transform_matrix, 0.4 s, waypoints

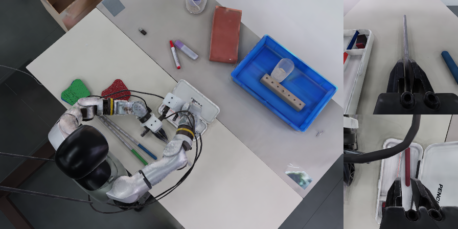R 364 -63 61, 5 33 -94, 98 15 11, 15. L 244 -86 20, -6 -89 -45, -100 7 0, 7. Camera 65 -269 1431, 19 16 -97, 65 -76 1
right matrix: -0.183 0.982 0.055 0.364 0.931 0.155 0.332 -0.063 0.317 0.112 -0.942 0.061; gripper: 0.015
left matrix: -0.027 -0.998 -0.062 0.244 -0.453 0.068 -0.889 -0.086 0.891 0.004 -0.454 0.020; gripper: 0.007

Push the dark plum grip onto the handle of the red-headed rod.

right matrix: -0.198 0.978 0.073 0.369 0.936 0.166 0.309 -0.030 0.290 0.129 -0.948 0.036
left matrix: -0.029 -0.998 -0.062 0.244 -0.452 0.068 -0.889 -0.086 0.892 0.003 -0.453 0.020; gripper: 0.000
